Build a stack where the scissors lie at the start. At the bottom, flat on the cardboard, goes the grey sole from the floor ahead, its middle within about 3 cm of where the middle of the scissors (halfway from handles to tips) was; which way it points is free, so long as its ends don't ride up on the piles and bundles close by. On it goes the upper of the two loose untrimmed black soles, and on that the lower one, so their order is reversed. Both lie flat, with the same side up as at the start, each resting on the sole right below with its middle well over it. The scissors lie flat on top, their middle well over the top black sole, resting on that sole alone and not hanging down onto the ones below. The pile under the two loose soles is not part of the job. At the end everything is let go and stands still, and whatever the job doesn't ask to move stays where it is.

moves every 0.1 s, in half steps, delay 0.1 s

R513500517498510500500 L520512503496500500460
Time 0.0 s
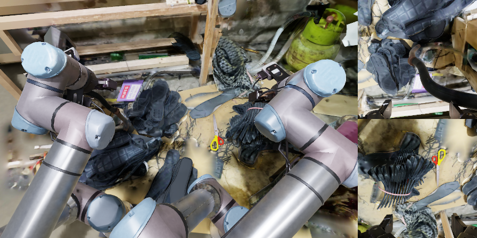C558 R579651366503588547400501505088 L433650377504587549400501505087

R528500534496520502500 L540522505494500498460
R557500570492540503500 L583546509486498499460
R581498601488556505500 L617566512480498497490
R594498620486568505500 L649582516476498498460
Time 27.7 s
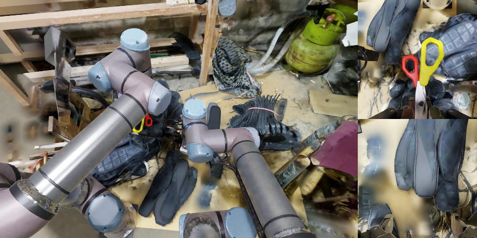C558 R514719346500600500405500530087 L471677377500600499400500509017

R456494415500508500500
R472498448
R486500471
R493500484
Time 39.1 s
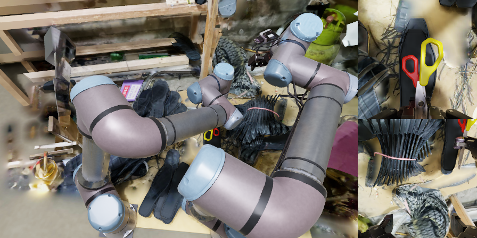C558 R589659413503591542400500508088 L548727392502600493401503514017

L514530497
L506516498
L504508498
hold
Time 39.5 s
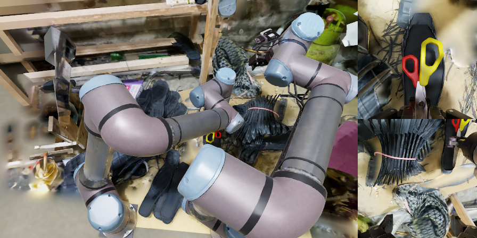C558 R589659413503590542400500508088 L551732392503600493401503514017

hold
L498496500
L498494500
L498494500
L498494502
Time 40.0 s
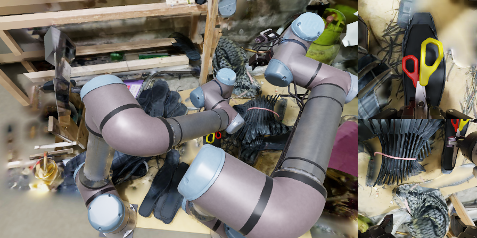C558 R589659413503590542400500508088 L551733391502600493401503514017

L498494502
L500496502
L500496502
hold
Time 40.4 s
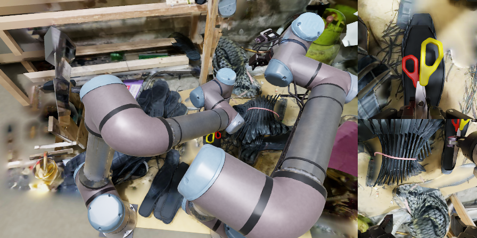C558 R590659413503591542400500508088 L551732391502600493401503514017

hold
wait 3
L502518500
L502532498500502500490
L502542498
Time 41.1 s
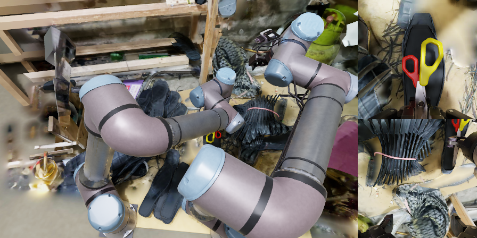C558 R589659413503590542400500508088 L551732392503600493401504514017

L500550494
L500546494
L500540496
L500530496
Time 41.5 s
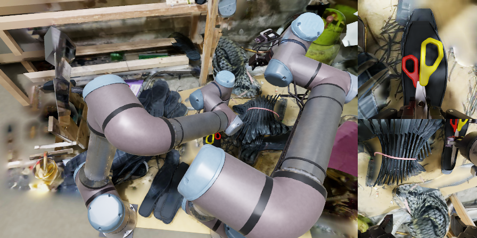C558 R589659413503591542400500508088 L551736392503600493401504514017

L500522496
L498514496
L498510496
L498508496
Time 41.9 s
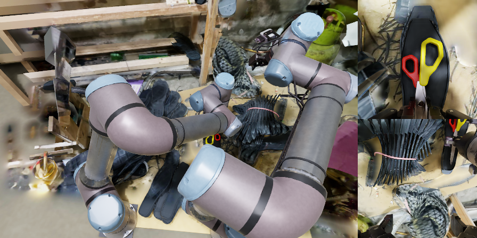C558 R589659413503591542400500508088 L551739392503600493401504514017

L500504496
hold
hold
hold
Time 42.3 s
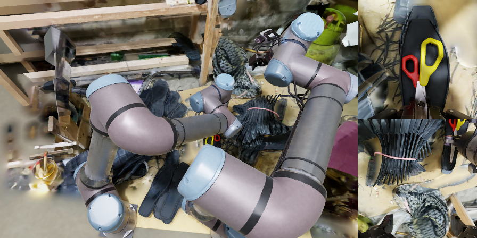C558 R589659413503590542400500508088 L551740391502600493401503515017

hold
L500498502500502500514
L500496502500502500514
L500496502500502500514
L500496502500500500514
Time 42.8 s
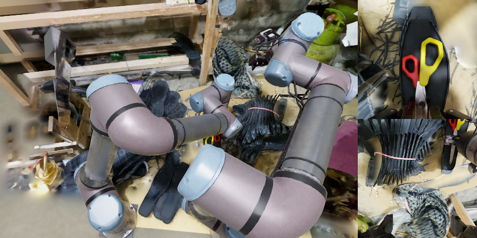C558 R589659413503590542400500508088 L551740391502600493401503515018

L500496502500500500511
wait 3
L498476498
L498454496
L482414503500500498540
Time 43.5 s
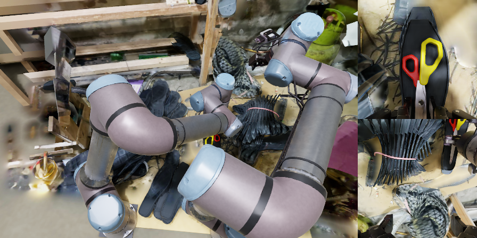C558 R589659413503590542400500508088 L551739391502600493401503515031

L465382510500500498540
L441354520502500500540
L422334529504500500540
L402328539510498499540
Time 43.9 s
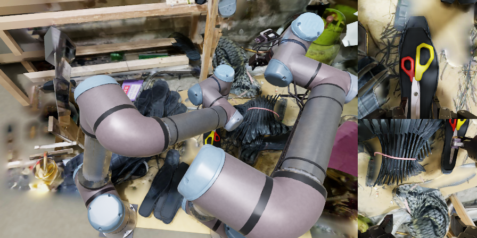C558 R589659413503591542400500508088 L548726392502600493401504515049

L387326546518498501531
L375330550524498500517
L367334553530498500517
L367342553532498500509
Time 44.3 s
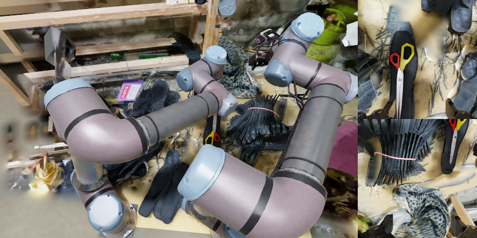C558 R589659413503591542400500508088 L535705398502600499401503515082

L371350553532498500500
L391378543526498500500
L412404534520498501500
L441436522514498501500
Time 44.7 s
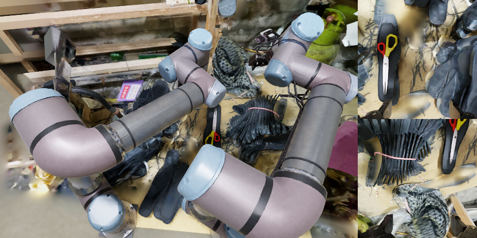C558 R589659413503591542400500508088 L520687404503599512401501514087

L465460514508500501500
L480478507
L490490503
L496496502
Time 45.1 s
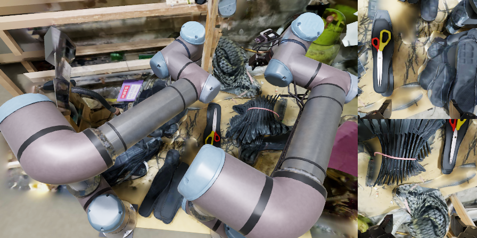C558 R589659413503591542400500508088 L515681406502599516401500514087

hold
hold
hold
hold
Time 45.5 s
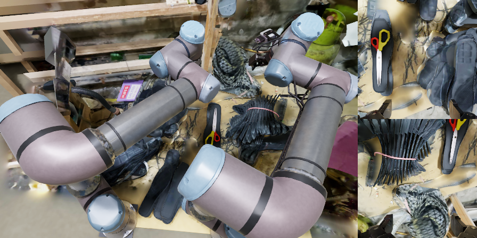C558 R589659413503591542400500508087 L514680406502599517401500514087

hold
hold
hold
hold
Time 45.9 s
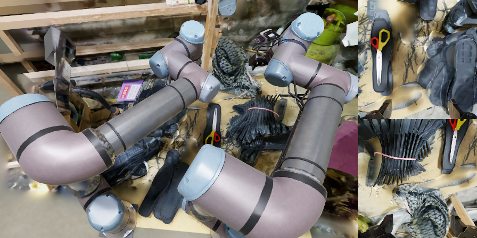C558 R589659413503591542400500508087 L514680406502599517401500514087

hold
hold
hold
hold
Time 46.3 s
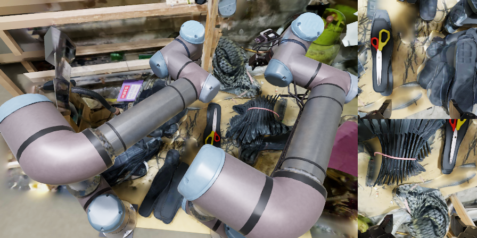C558 R589659413503591542400500508087 L514680406502599517401500514087

done
